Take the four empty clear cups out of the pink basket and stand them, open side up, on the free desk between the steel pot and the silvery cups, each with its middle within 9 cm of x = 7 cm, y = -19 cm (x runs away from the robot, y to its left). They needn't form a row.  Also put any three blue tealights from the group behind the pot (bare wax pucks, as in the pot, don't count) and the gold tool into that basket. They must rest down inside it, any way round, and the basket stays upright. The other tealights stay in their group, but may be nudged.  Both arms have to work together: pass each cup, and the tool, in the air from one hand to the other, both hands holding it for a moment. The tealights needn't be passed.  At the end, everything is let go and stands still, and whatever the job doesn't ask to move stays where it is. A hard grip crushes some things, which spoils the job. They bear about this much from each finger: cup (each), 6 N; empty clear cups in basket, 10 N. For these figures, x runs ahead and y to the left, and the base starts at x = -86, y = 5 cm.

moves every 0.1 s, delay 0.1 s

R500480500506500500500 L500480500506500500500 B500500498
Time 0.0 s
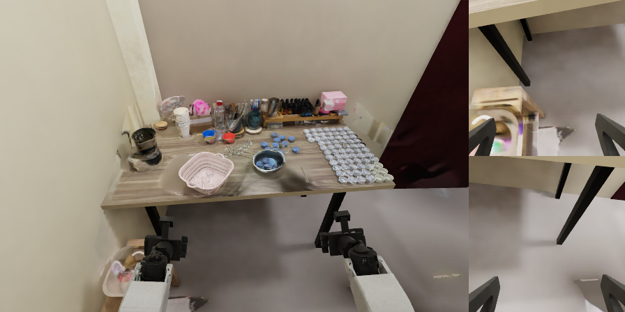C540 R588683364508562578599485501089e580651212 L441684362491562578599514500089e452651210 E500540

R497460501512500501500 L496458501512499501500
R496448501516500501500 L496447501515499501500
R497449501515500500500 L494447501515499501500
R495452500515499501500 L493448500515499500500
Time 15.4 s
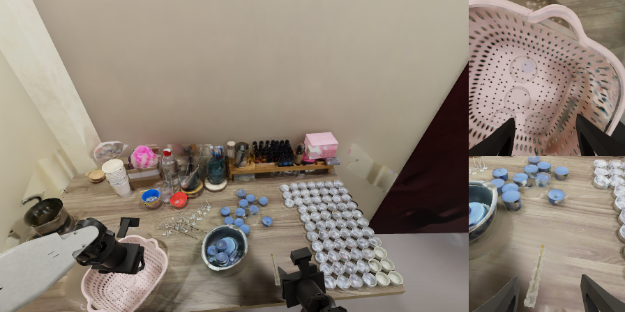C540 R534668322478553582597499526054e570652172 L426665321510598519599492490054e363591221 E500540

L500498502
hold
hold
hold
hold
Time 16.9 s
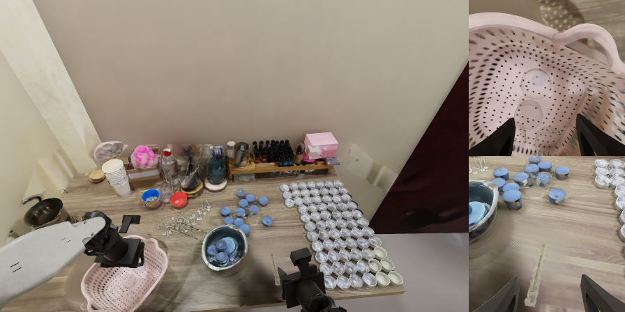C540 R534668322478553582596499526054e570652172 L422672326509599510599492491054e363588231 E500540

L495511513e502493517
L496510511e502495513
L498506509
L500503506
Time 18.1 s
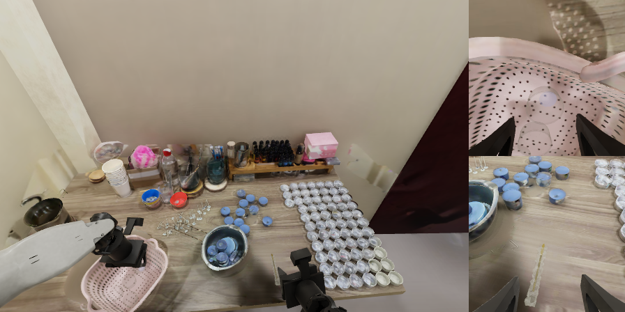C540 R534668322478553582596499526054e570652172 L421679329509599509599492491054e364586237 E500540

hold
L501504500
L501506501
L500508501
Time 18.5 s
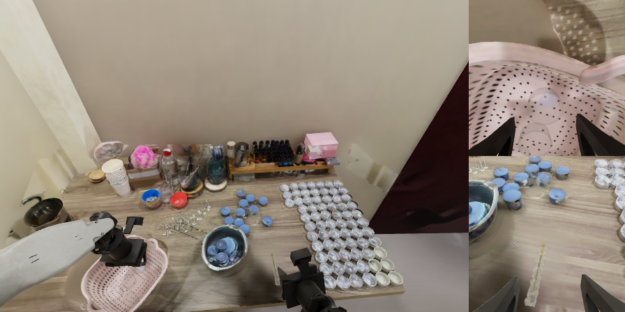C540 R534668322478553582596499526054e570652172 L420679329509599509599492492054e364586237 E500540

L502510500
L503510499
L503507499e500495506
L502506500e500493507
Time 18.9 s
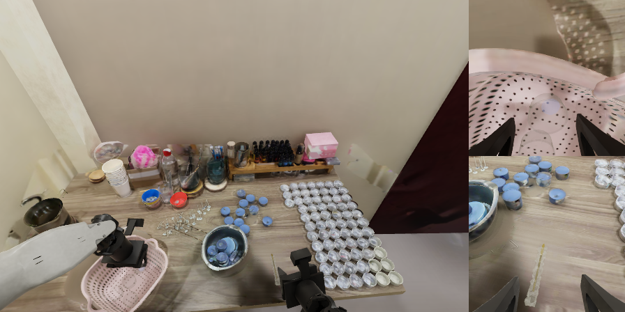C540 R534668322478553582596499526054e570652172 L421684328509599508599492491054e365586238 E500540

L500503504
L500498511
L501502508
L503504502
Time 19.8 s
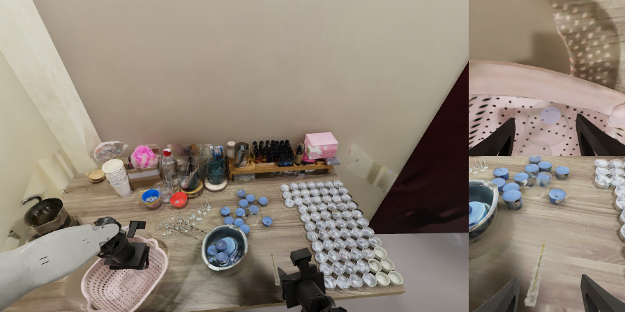C540 R534668322478553582596499526054e570652172 L421685329509599509599492491054e365586240 E500540

L501501500500501500484
L501501499500500500491
hold
hold
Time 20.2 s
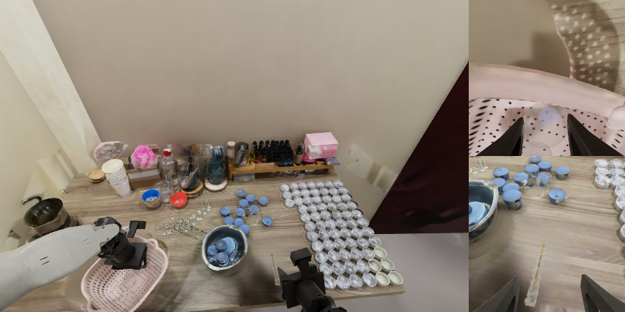C540 R534668322478553582596499527054e571652172 L421685330509599509599492491039e365586240 E500540

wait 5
R486497498503494502500 L500498500501500500500
R473494495506488503500 L500495500
R467494492507484502500 L499492500502500499500
R470495493508485501500 L499488501503500499500
R471494495508485501500 L496485502504500500500
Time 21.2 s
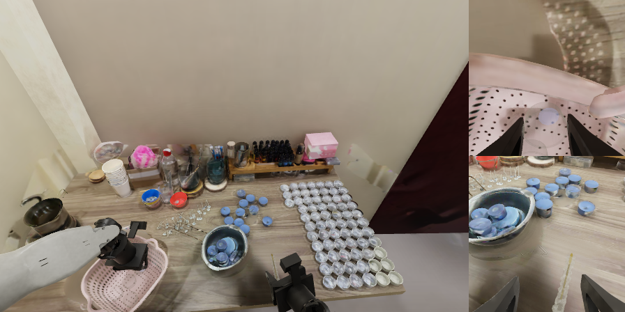C540 R521666319460544581590500545054e577652173 L422684329510599511599491491039e365585239 E500540

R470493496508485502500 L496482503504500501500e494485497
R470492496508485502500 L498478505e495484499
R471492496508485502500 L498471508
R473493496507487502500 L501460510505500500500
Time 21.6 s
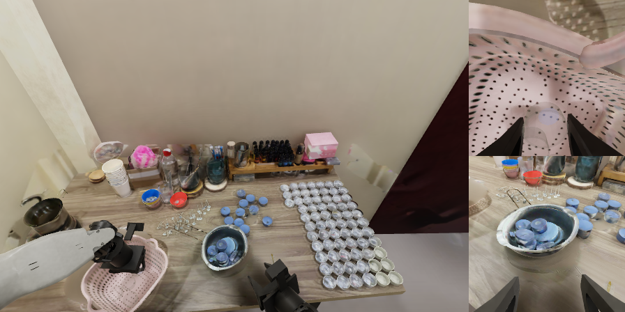C540 R508663316441533574577497563054e585652177 L422679328510599513599491491039e363581237 E500540

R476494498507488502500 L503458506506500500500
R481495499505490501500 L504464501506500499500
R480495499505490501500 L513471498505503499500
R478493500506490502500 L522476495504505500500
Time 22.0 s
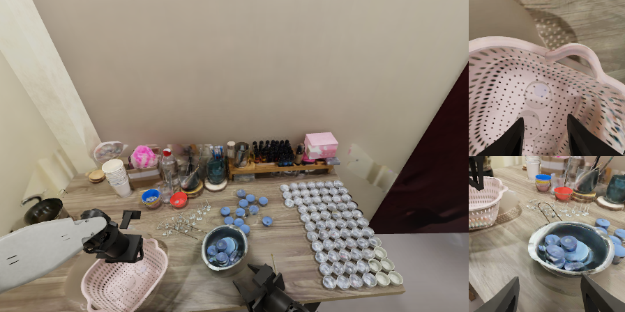C540 R499661314429526566567494574054e589653183 L424666327511598519599491489038e361576235 E500540

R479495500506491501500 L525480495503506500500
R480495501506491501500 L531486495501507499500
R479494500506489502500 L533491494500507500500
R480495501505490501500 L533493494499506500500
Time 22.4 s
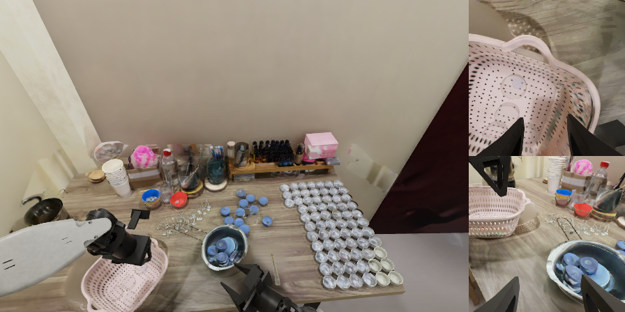C540 R490659313419519556555489583054e590654189 L434662324512597519598492481038e361576236 E500540

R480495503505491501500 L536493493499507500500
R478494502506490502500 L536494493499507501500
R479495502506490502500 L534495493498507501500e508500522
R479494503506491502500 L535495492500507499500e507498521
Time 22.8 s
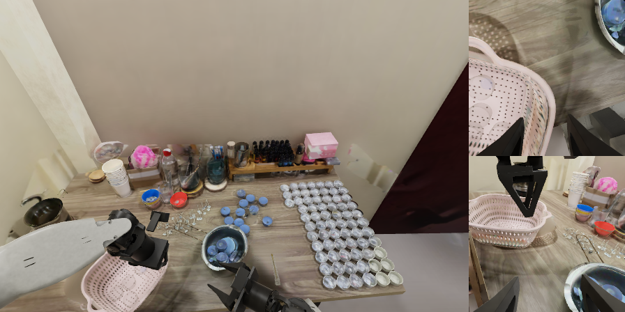C540 R481658312412513545543484589054e590656197 L448662319513598514596491473038e364579242 E500540

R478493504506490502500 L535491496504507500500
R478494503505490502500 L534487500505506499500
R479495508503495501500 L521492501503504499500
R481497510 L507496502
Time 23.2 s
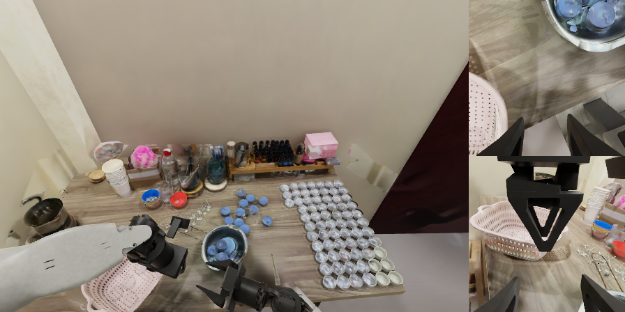C540 R474657313407509535533479592054e588656205 L460660316516598514593490465038e366579247 E500540

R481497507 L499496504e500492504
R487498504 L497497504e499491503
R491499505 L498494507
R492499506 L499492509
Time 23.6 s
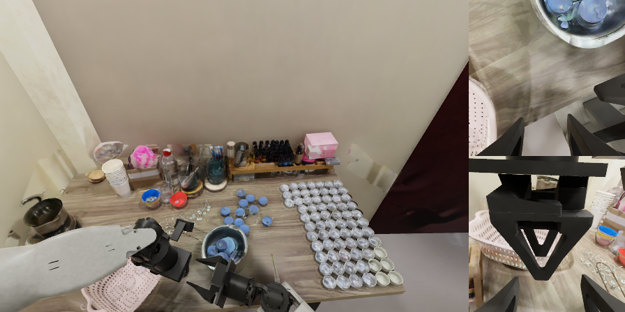C540 R468657314407509535532479592054e584657208 L460660317515598515593491464038e366579249 E500540

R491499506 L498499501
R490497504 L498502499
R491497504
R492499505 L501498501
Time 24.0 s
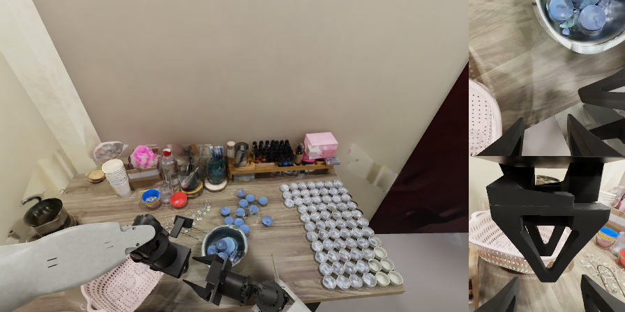C540 R465658315407509535532479592054e581657209 L460660317515598515593491464038e366578249 E500540

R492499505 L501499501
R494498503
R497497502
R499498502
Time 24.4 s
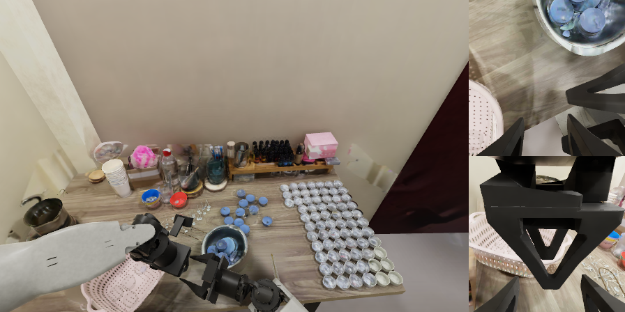C540 R464658316407509535532479592054e580658210 L460659317515598516593491465038e366578249 E500540

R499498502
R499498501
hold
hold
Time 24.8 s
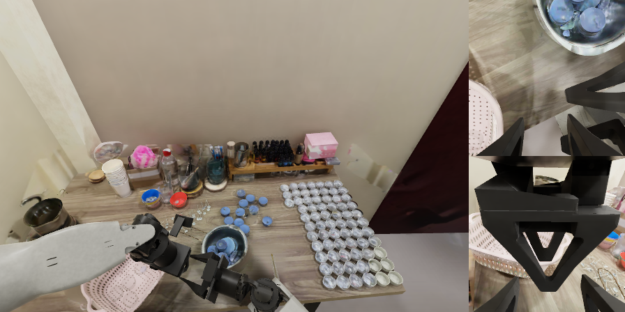C540 R464657317407509535533479592054e580658211 L460659317515598516593491465038e366578248 E500540

hold
L485501504500498500518
L471502509499496501518
L462503511499494502511
L461502512501494501500
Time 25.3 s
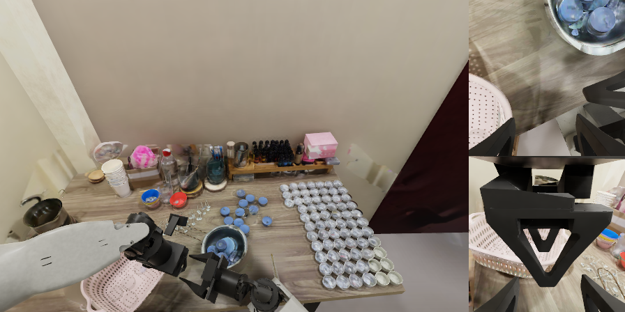C540 R463657317407509535533479592054e580658211 L452660320514598516595492469055e364576245 E500540

L464502511502495499500
L465502510503495499500
L463503510501494500500
L464505508499494501500
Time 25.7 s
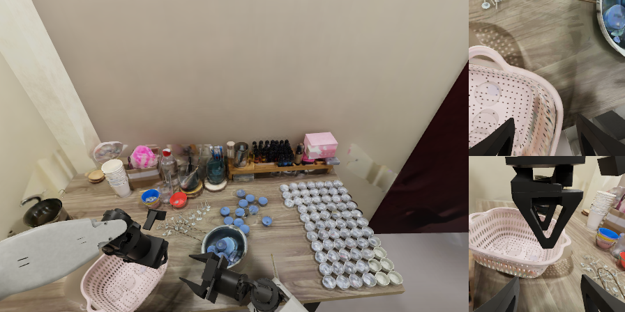C540 R463657317407509535533479592054e580658211 L439661324514597520596491474055e361574239 E500540

L468504509498494501500
L480502505499497500500
L487506504499499500500
L488510503498499500500
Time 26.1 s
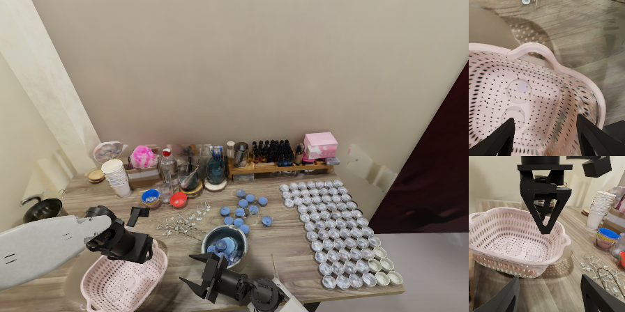C540 R463657317407509535533479592054e580658211 L430662327512597519598492480055e360572237 E500540

L488511502497499501500
L490510502
L494509501498500500500
L496508500
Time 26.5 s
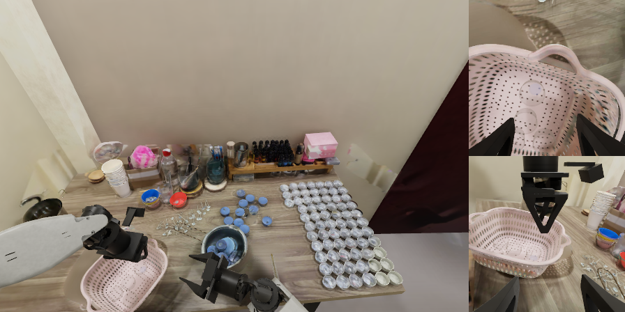C540 R463657317407509535533479592054e580658211 L425665328511598517598492481055e360573237 E500540

L495507500498500500500
L495507500498500500500
L495507500498500500500
L497506499
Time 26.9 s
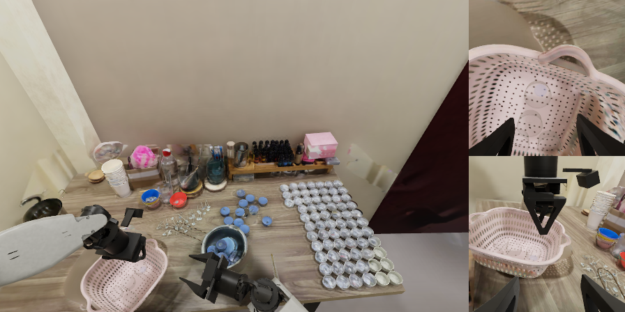C540 R463657317407509535533479592054e580658211 L423667329511598515598492482055e361573237 E500540

L499504499
L500502499
L500502499
L501502499
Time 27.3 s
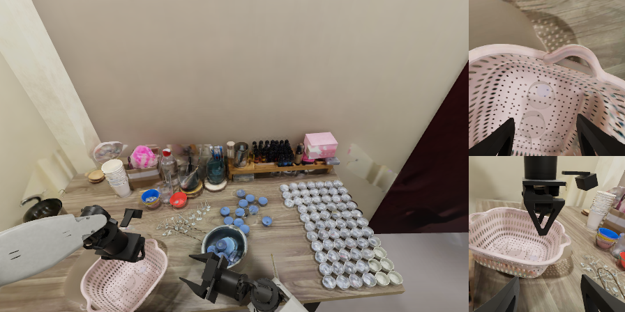C540 R463657317407509535533479592054e580658211 L423668329511598515598492482055e361573237 E500540

L501502499
hold
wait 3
L499511499498500501500
L498521498497500501500
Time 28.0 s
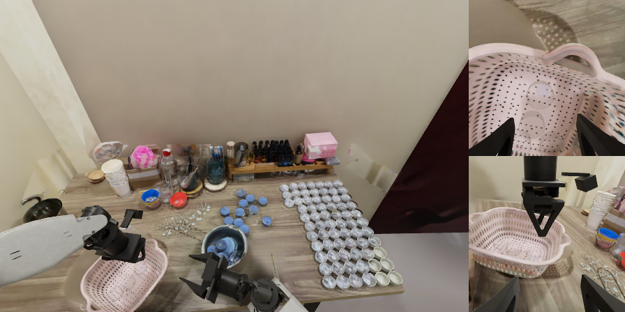C540 R463657317407509535533479592054e580658211 L422669329511598514598492482055e361574238 E500540

L499528497496500501500
L500525496496500500500
L500517499
L500512501
